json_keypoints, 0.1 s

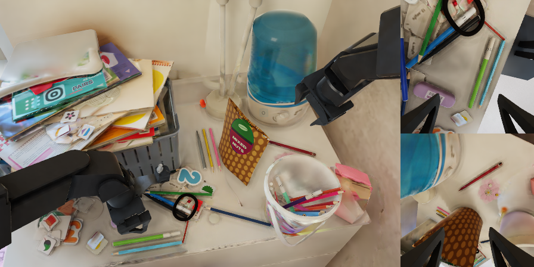R 584 -247 197, 29 17 -94, -86 -38 -34, 57. L 458 164 78, -4 -19 -98, -96 -26 9, 75. Camera 114 82 765, 62 -11 -78, -17 -98 0
{"right": {"points": [549.4, -267.3, 310.4, 617.4, -232.0, 210.3, 551.3, -261.4, 184.6]}, "left": {"points": [462.7, 185.8, 195.8, 412.4, 151.1, 82.1, 504.1, 176.0, 73.9]}}

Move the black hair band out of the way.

{"right": {"points": [549.5, -267.3, 310.2, 618.0, -231.8, 210.3, 550.9, -261.6, 184.2]}, "left": {"points": [479.7, 160.8, 198.7, 425.4, 130.5, 84.6, 523.3, 147.4, 77.0]}}
